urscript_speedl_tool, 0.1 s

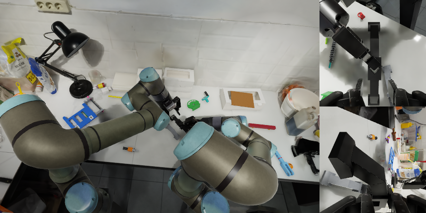R 137 906 488, -87 44 20, -43 -90 10, 25. L 92 859 520, 43 90 -11, -78 30 -55, 46. Camera 1053, 1 83 56, 100 -2 0

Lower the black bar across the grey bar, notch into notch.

speedl(in_tool([0.000, 0.000, 0.000, 0.00, 0.00, 0.00]), a=5) # right
rq_move(255) # right
speedl(in_tool([0.028, 0.002, 0.044, 0.00, 0.00, 0.00]), a=5) # left
rq_move(122) # left
